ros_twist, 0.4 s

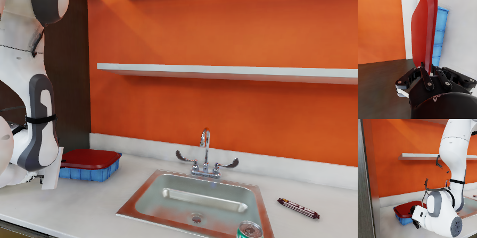R 478 301 81, 93 20 -32, -31 -6 -95, 23. Camera -88 -352 414, 95 26 -16, 28 -96 5

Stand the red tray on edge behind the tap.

twist: {linear: {x: 0.013, y: 0.002, z: 0.118}, angular: {x: 0.00, y: 0.00, z: 0.00}}
gripper: {position: 0.000}
